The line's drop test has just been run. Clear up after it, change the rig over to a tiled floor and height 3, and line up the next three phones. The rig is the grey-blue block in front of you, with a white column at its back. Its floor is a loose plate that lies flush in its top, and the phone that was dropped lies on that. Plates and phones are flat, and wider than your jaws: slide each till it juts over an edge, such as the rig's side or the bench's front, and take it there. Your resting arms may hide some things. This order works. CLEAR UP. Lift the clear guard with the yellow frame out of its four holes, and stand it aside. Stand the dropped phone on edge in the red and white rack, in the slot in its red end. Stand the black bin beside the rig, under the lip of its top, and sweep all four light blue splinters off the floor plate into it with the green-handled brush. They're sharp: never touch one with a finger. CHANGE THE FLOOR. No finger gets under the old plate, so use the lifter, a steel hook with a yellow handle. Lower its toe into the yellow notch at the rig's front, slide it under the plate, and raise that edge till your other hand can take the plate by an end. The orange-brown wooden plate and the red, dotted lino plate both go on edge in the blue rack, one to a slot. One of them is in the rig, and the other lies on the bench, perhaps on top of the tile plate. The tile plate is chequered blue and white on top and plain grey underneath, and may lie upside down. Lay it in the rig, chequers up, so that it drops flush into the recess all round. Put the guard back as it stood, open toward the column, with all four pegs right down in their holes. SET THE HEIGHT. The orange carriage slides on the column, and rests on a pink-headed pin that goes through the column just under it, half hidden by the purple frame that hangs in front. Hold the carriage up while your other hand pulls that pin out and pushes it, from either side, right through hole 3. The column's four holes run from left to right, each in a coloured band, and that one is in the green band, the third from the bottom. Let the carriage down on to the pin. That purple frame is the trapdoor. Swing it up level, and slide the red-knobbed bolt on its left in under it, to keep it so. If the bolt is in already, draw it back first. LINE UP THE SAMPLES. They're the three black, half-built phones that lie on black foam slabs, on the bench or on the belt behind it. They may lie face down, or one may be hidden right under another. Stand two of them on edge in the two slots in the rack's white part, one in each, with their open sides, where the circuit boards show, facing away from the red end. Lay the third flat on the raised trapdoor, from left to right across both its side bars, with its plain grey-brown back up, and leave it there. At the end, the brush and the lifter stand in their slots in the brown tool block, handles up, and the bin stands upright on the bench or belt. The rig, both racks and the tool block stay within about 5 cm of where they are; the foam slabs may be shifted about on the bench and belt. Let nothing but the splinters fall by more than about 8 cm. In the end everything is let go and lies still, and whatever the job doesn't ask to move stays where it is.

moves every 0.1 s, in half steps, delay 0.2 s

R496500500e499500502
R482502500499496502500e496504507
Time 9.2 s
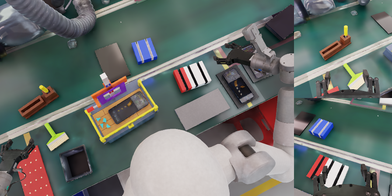C573 R577706360438557554567503574071e626709256 L388708268496558582600499506071e436710165

R461502499498490504500e493508514
R444502497499486506500e489510522
R427502495498484508500e487512527
R409500491500480509500e483514534
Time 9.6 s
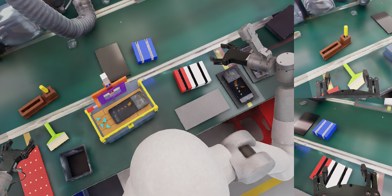C573 R571707359435556551564504577071e625710258 L388708268496558582600499506071e436710165

R393496486500476509500e480516541
R382492478500472509500e477514551
R373488469501468507500e475512557
R368486460502464505500e473508560
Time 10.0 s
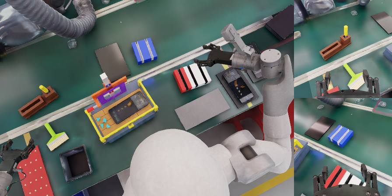C573 R553707357425553540552508585071e622713265 L388708268496558582600499506071e436710165

R365484452502464505500e471506564
R368482442503462504500e470502566
R371482431504460502500e467496568
R378482421505460498500e467492568
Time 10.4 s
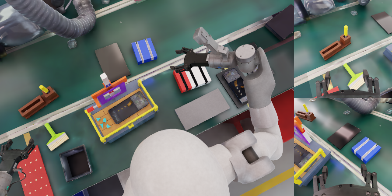C573 R526705349416549521529510595071e616714276 L388708268496558582600499506071e436710165

R388486414506460496500e467486568
R399490411507460495500e467480568
R413498409507460490500e468476567
R426504406508462488500e468470565
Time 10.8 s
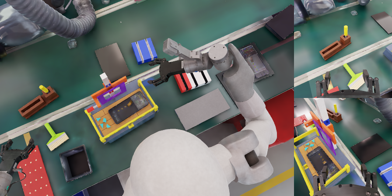C573 R503703332414550498501507600071e610713289 L388708268496558582600499506071e436710165

R439512410511464487500e473468560
R453518413511468486500e474464554
R466524419511470483500e475462550
R480528428511472483500e477462547
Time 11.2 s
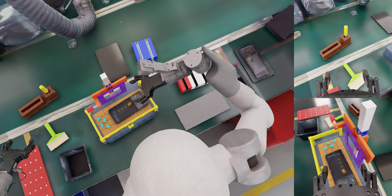C573 R488705314421558479476503597071e604707301 L388708268496558582600499506071e436710165

R488530438511476483500e481462540
R495532446511478483500e484462537
R501532456510482485500e487464531
R506530465507484486500e490468524
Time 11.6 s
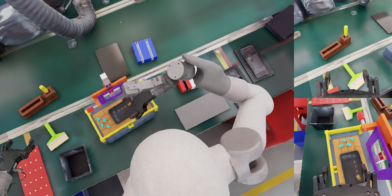C573 R484711299433568469459500591071e600700310 L388708268496558582600499506071e436710165

R509526473506488487500e492472521
R509522482507490490500e494476517
R508516488506494492500e497482512
R505510494503496495500e496490507
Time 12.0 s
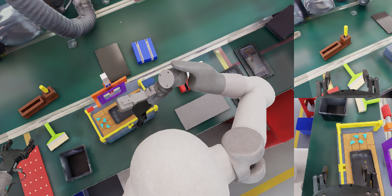C573 R485717293443575466449500586071e598694315 L388708268496558582600499506071e436710165

R504504497e499496502
hold
hold
hold
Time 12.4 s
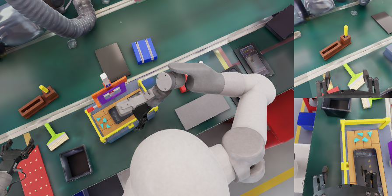C573 R486718291447578466447501585071e597693316 L388708268496558582600499506071e436710165

hold
R493526501e500510496
R484576497e499530484
R485592486e499538479
R494554484e500524487
R500514491
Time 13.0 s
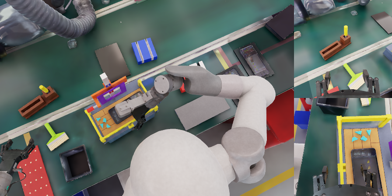C573 R484727292446578468447499585071e597695315 L388708268496558582600499506071e436710165

hold
hold
hold
R501502498500500500460
R500500500500500500460
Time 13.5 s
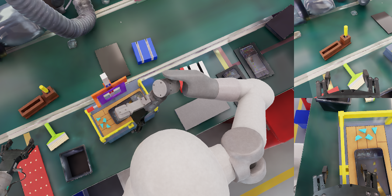C573 R484731290447578467447500585071e597697313 L388708268496558582600499506071e436710165

R500500500500500500460
R500500500500500500460
R500500500500500500471
R500500500500500500487
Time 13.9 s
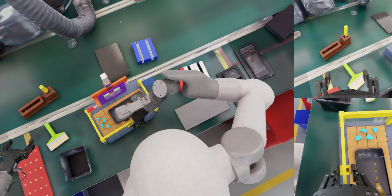C573 R484731290447578467447500585021e597698313 L388708268496558582600499506071e436710165

R500500500500500500494
R500500500500500500494
R500500500500500500494
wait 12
R500488500
R500476500
R497474501
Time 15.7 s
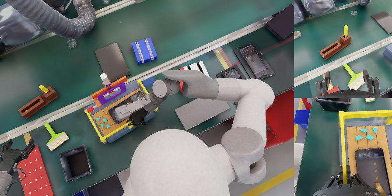C573 R484731290447578467447501585007e597697313 L388708268496558582600499506071e436710165

R497474501
R507468486
R518458469
R521454461e513480506
